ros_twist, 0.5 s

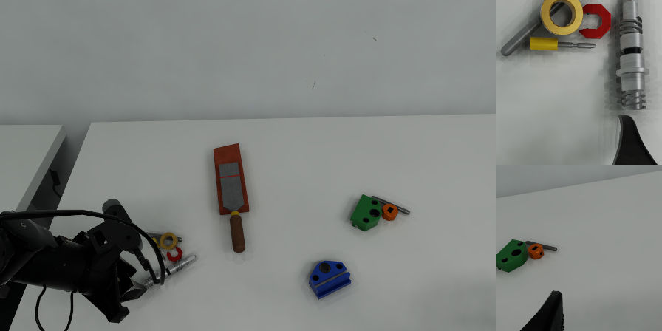R 165 -314 156, 94 -10 -33, -14 -98 -13, 100. L 280 224 50, 24 -34 -91, -83 -56 -1, 30. Camera 25 29 580, 67 2 -74, -2 -100 -5

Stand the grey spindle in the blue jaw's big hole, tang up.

right_twist: {linear: {x: 0.000, y: 0.000, z: 0.000}, angular: {x: 0.00, y: 0.00, z: 0.00}}
right_gripper: {position: 0.100}
left_twist: {linear: {x: 0.017, y: -0.013, z: -0.018}, angular: {x: -0.01, y: 0.00, z: 0.00}}
left_gripper: {position: 0.030}
